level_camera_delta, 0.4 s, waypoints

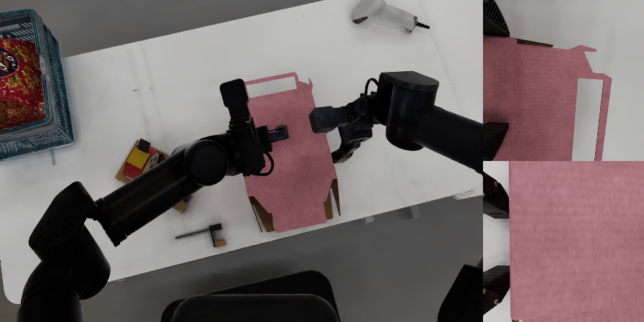R 215 1156 341, -29 96 -6, -21 0 98, 59. L 36 1060 330, 13 92 37, 96 -21 20, 96. Camera 1170, 0 97 25, 100 0 0

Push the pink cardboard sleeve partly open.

R496500498500500500501 L503499499499501500499
